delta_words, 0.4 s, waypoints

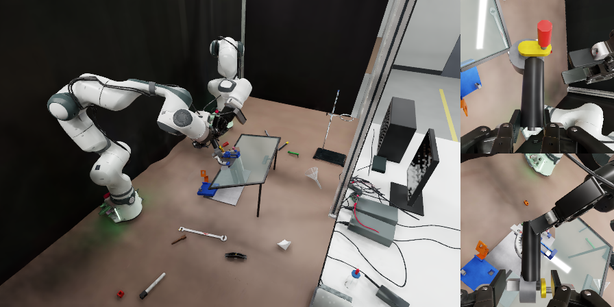R -89 716 1057, 25 74 63, 85 -48 24, 58. L -86 737 1150, -52 56 -64, -36 -83 -43, 31. Camera 1122, 0 60 80, 100 0 0

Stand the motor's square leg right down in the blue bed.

R right 4 down 6 near 22 cw 7 tipleft 3 close 1 L left 21 down 20 tipaway 3 ccw 4 tipright 7 close 31
